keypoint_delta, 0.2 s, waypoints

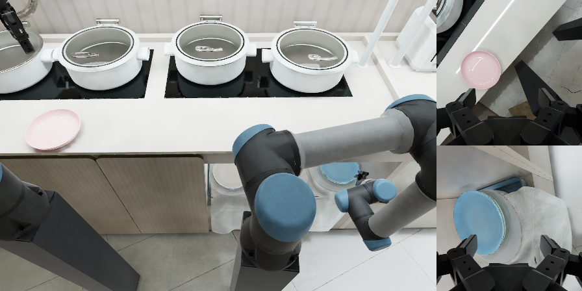R 611 1117 596, 12 86 50, -20 51 -84, 85. L -487 408 623, 0 100 -2, 66 -2 -75, 85. Camera 1323, 0 80 60, 100 0 0

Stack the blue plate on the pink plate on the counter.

R480552542503495503499499507 L500500500
